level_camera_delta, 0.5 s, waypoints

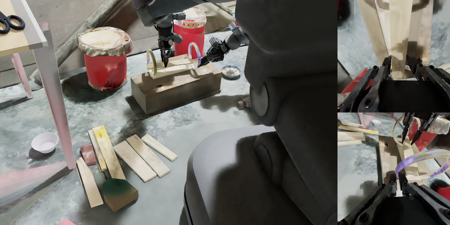R 143 765 1278, -78 62 -9, -30 -26 92, 7. L -18 758 1284, -1 100 0, 28 1 -96, 40. Camera 921, 0 64 77, 100 0 0

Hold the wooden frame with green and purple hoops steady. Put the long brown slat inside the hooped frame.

R500500500500500500493 L520517496499495500460
